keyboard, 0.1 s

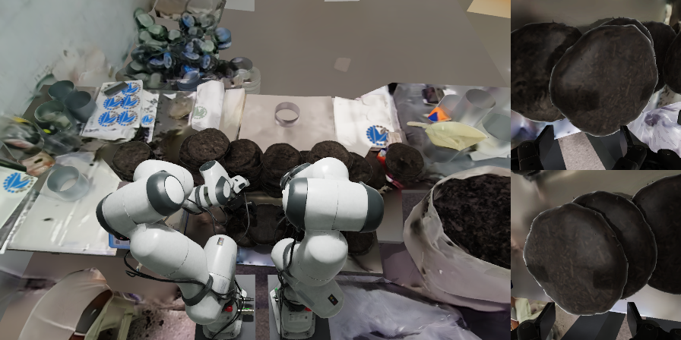R 135 1218 489, -44 90 -5, 88 42 -23, 79. L -33 1217 511, 42 88 -23, 89 -45 -6, 76. Camera 1408, 0 85 53, 100 0 0

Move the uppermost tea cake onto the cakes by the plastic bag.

R> f3 x1 L> f3
